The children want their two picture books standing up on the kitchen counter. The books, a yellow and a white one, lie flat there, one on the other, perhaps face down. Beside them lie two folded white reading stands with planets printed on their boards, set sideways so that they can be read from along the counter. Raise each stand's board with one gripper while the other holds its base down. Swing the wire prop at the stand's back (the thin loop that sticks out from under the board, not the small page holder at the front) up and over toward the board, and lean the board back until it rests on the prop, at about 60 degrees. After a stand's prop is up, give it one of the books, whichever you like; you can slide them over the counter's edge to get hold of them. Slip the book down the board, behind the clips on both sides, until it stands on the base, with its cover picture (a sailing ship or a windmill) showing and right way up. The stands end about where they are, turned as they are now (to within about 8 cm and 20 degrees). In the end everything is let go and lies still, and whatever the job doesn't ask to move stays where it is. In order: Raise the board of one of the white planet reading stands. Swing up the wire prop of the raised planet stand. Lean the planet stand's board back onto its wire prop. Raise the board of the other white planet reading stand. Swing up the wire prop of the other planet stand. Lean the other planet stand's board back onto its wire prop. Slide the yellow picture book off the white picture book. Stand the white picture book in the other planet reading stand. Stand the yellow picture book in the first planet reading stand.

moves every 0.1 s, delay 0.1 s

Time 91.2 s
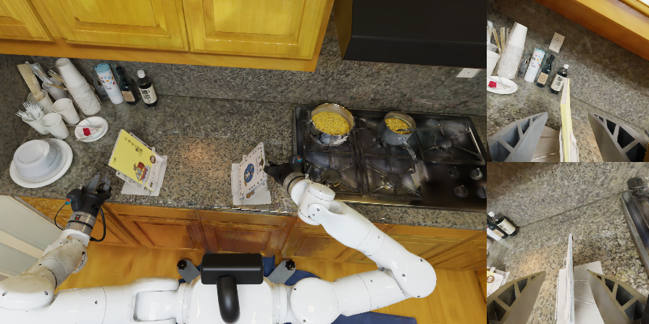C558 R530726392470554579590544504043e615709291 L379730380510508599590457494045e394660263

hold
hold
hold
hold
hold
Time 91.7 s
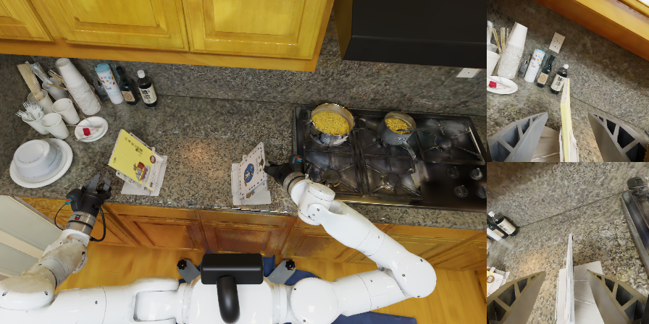C558 R530726392470554579590544504043e615709291 L379730380510507599590457494045e394660263

hold
hold
hold
hold
hold
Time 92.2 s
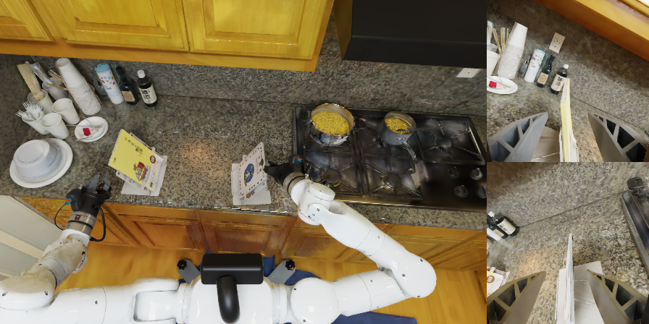C558 R530726392470554579590544504043e615709291 L379730380510507599590457494045e394660263

done
